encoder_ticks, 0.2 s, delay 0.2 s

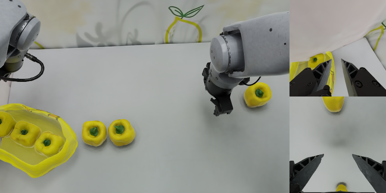R joints 28 -74 -69 -94 -112 -17 -32, 410 -156 107, -1 0 -100, -99 -14 1, 77. L joints -1 -40 21 -74 -163 -6 80, 487 402 162, 5 43 -90, 92 -37 -13, 25. Camera 86 51 833, 43 -2 -90, -5 -100 0
2364,1202,1260,975,770,1858,1683,77,2032,1590,2281,1200,196,1979,2963,25

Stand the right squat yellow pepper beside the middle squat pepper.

2372,1320,1158,1078,623,2029,1603,78,2032,1590,2281,1200,196,1979,2963,26
